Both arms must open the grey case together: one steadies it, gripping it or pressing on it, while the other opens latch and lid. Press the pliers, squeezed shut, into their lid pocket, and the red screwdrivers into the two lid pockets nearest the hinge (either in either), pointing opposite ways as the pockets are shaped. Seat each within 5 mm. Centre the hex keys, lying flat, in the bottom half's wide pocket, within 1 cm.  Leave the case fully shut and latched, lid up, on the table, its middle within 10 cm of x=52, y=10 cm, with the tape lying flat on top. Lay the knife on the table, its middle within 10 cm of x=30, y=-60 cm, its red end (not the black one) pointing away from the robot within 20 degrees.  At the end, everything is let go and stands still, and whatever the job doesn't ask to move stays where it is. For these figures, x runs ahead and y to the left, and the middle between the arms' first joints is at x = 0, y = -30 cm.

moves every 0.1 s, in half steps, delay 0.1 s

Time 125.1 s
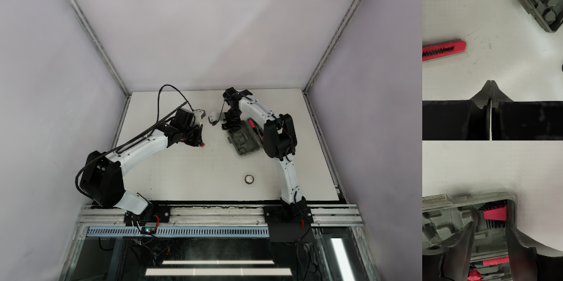C559 R522701391471595504482490598041 L486683360550576541584470454000

R615438519471590555500 L679494564515554465500
R604442515471588555500 L667494556514552466500
R595444514473586556500 L656492552514550469500
R592442519474586557500 L632500541514542473500
R597440522474588557500 L611510533512536477500
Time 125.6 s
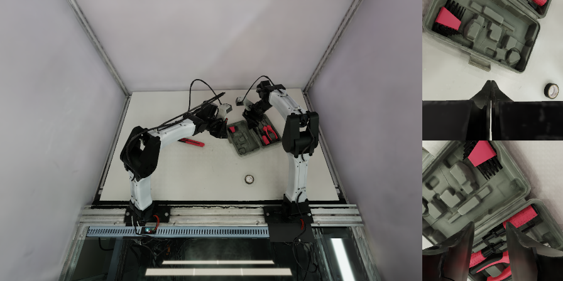C559 R544696392448585507536514592041 L516689373570566527563460433000

R599438526474588557500 L572516516510524483500
R603438528476588558500 L545516507508516486500
R603438528477588556500 L526500500506510490500
R605438527478586555500 L520486498506510490500
R600452529484578549500 L515490495504508493500
